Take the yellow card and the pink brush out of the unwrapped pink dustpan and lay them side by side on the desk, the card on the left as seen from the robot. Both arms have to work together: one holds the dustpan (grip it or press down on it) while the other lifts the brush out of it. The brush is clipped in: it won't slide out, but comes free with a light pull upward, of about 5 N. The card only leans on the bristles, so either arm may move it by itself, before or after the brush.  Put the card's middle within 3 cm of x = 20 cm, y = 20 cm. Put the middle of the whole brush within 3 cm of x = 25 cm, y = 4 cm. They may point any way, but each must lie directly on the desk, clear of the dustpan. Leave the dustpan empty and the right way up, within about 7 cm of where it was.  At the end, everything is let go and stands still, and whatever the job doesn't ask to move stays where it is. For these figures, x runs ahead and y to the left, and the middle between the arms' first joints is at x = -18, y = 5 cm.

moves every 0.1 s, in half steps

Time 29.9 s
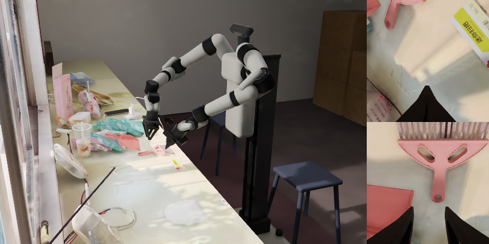C520 R455683694483598494535501406036e491610777 L479679654449582527573557462000e577592625

done
